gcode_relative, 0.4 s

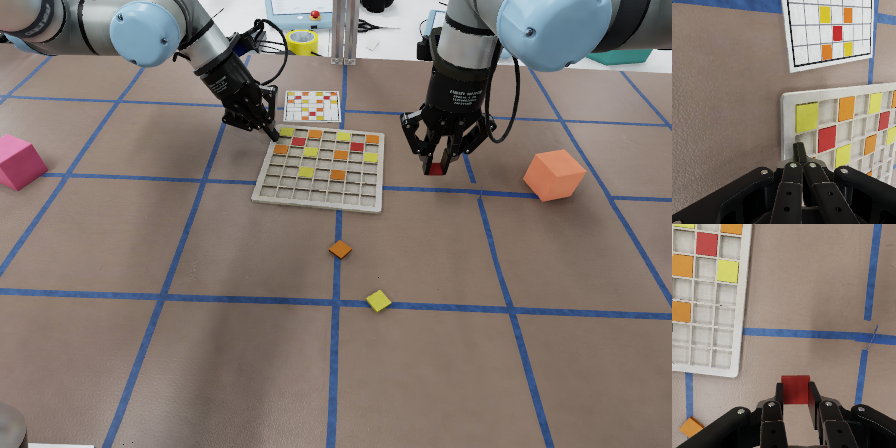R 508 -149 93, 0 0 -100, 6 -100 0, 25. L 670 129 20, -4 -55 -84, -7 -83 55, 0. Camera 14 7 500, 67 -1 -75, 3 -100 3

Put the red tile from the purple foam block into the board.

T1 G91 G1 X20.5 Y96.6 Z-39.1 A0.2 B0.1 C-4.1 S0.2
T2 G91 G1 X0.0 Y0.0 Z0.0 A0.0 B0.0 C0.0 S0.1
